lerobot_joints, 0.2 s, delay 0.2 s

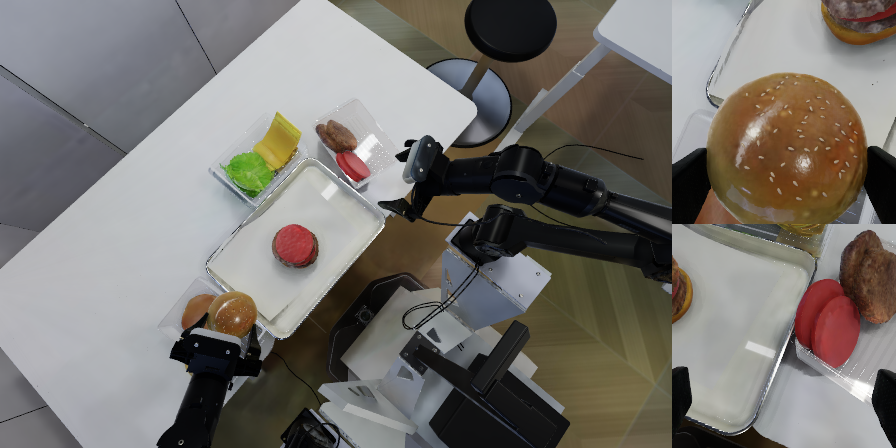R joints 18 44 -35 7 41 -7, 217 -197 164, 64 27 -71, 38 -92 -1, 99. L joints 14 64 -37 -48 53 105, 257 216 128, 48 -44 -75, -85 -45 -28, 83. Camera 143 42 745, 16 -17 -97, -73 -68 0
{"right_j1.pos": 18.0, "right_j2.pos": 44.3, "right_j3.pos": -35.2, "right_j4.pos": 6.5, "right_j5.pos": 40.5, "right_j6.pos": -7.2, "right_grip.pos": 99, "left_j1.pos": 13.9, "left_j2.pos": 63.9, "left_j3.pos": -37.3, "left_j4.pos": -48.2, "left_j5.pos": 52.9, "left_j6.pos": 105.4, "left_grip.pos": 83}

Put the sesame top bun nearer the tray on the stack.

{"right_j1.pos": 18.0, "right_j2.pos": 44.3, "right_j3.pos": -35.2, "right_j4.pos": 6.5, "right_j5.pos": 40.5, "right_j6.pos": -7.2, "right_grip.pos": 100, "left_j1.pos": 1.4, "left_j2.pos": 64.2, "left_j3.pos": -33.6, "left_j4.pos": -64.3, "left_j5.pos": 43.5, "left_j6.pos": 105.8, "left_grip.pos": 80}
